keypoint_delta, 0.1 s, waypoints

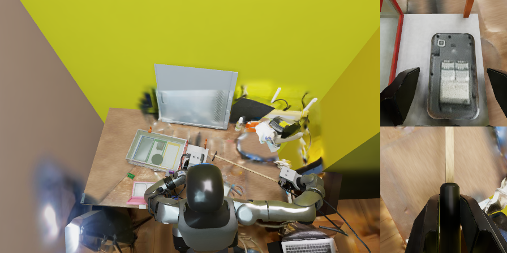R 395 1038 293, -40 89 21, 48 1 88, 18. L 9 1119 431, 19 70 68, 97 -1 -26, 75. Camera 1156, -2 87 50, 100 2 0

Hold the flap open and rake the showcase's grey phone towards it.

R500501499509500517492500485 L500506500505502498496501501
